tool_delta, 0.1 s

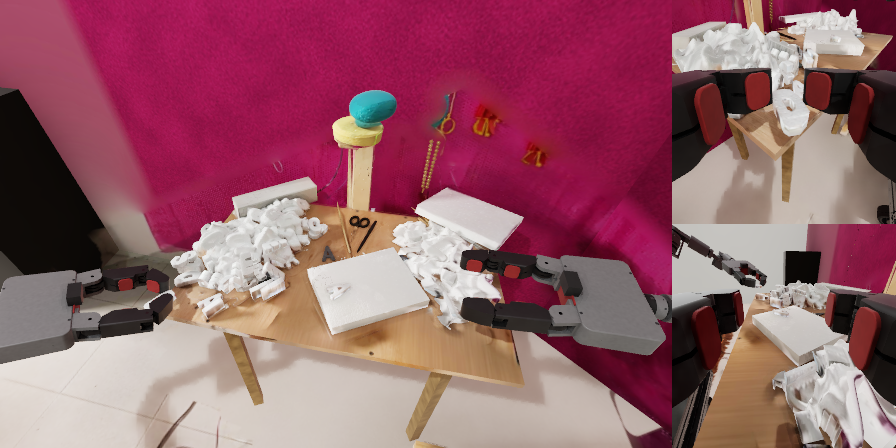R 272 518 416, -95 12 28, 28 0 96, 106. L -384 606 462, 84 30 45, 46 4 -89, 7. Base. Camera 668, 0 65 76, 100 0 0

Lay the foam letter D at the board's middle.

R500500500500500500499 L543505516500501501493 B500500501
